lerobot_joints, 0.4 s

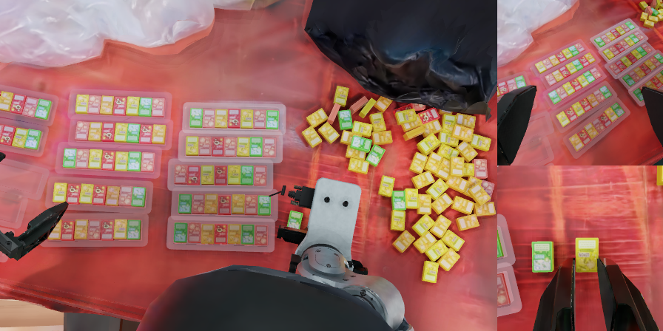R joints -21 -6 34 -4 58 48 -57, 214 -36 26, 46 2 -89, 5 -100 1, 14. L joints 18 18 57 -39 -4 46 -78, 152 276 180, 74 -32 -59, -36 -93 5, 82. Camera 103 27 799, 21 6 -98, 29 -96 0
{"right_j1.pos": -20.7, "right_j2.pos": -6.5, "right_j3.pos": 34.4, "right_j4.pos": -3.6, "right_j5.pos": 58.0, "right_j6.pos": 47.7, "right_j7.pos": -57.1, "right_grip.pos": 18, "left_j1.pos": 18.2, "left_j2.pos": 18.4, "left_j3.pos": 57.2, "left_j4.pos": -39.0, "left_j5.pos": -3.7, "left_j6.pos": 45.5, "left_j7.pos": -77.5, "left_grip.pos": 100}

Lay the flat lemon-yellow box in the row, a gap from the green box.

{"right_j1.pos": -20.2, "right_j2.pos": -7.3, "right_j3.pos": 35.2, "right_j4.pos": -1.6, "right_j5.pos": 56.7, "right_j6.pos": 46.1, "right_j7.pos": -54.2, "right_grip.pos": 10, "left_j1.pos": 18.2, "left_j2.pos": 18.4, "left_j3.pos": 57.2, "left_j4.pos": -39.0, "left_j5.pos": -3.7, "left_j6.pos": 45.5, "left_j7.pos": -77.5, "left_grip.pos": 100}
